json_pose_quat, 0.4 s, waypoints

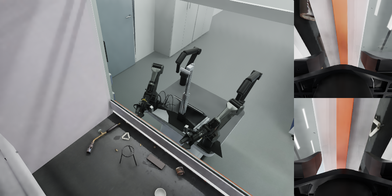R 295 -183 125, 93 36 -13, -12 -6 -99, 86. L 277 212 127, 95 -29 -13, 12 -5 99, 86. Camera 889 480 1155, -53 -50 -69, -69 73 0
{"right": {"position": [0.295, -0.183, 0.125], "rotation": [0.542, -0.621, 0.422, -0.376], "gripper": 0.086}, "left": {"position": [0.277, 0.212, 0.127], "rotation": [0.528, 0.607, 0.443, 0.396], "gripper": 0.086}}

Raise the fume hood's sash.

{"right": {"position": [0.303, -0.177, 0.125], "rotation": [0.584, -0.587, 0.395, -0.399], "gripper": 0.054}, "left": {"position": [0.288, 0.207, 0.124], "rotation": [0.566, 0.573, 0.417, 0.421], "gripper": 0.054}}
